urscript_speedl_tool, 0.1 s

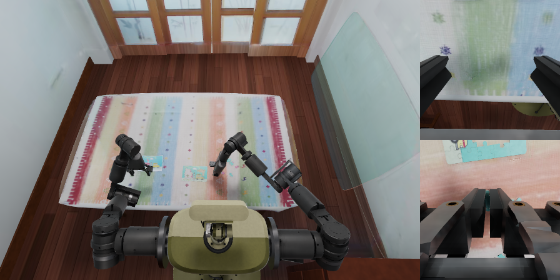R 3 1292 553, -20 98 4, 18 0 98, 5. L -412 1218 514, -1 100 -7, 100 1 -1, 78. Camera 1331, -2 86 52, 100 2 0

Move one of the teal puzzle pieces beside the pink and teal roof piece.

speedl(in_tool([0.023, -0.013, 0.007, 0.02, 0.01, -0.03]), a=5) # right
rq_move(241) # right
speedl(in_tool([0.000, 0.000, 0.000, 0.00, 0.00, 0.00]), a=5) # left
rq_move(0) # left
